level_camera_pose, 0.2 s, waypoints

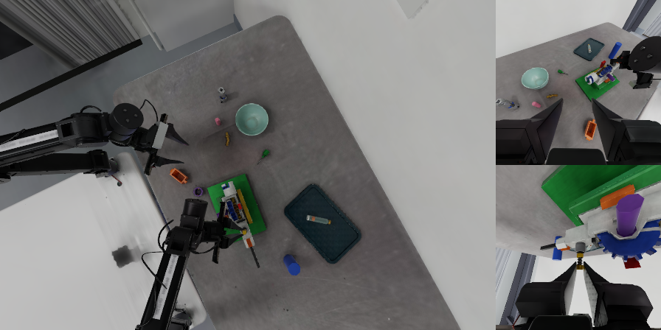R -23 782 -123, 75 65 -11, 14 1 99, 11. L -191 703 113, 73 65 -21, -22 -7 -97, 50. Camera 936, 0 99 11, 100 0 0
R494696219575565489514501599011 L452676278573565479478493403050

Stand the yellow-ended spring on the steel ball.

R494696220577562488514502599000
